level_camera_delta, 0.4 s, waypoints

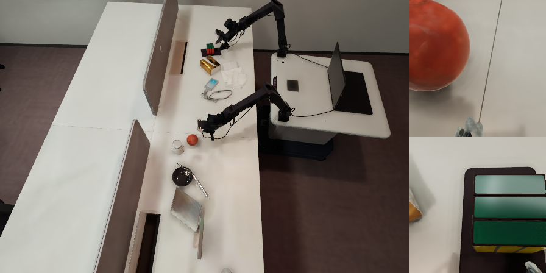R 104 1171 1397, -69 71 -13, -15 3 99, 76. L -7 1182 638, -61 79 3, -10 -12 99, 0. Camera 1258, 0 89 45, 100 0 0

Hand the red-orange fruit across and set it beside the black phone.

R500500500500500500501 L491497488496499504553
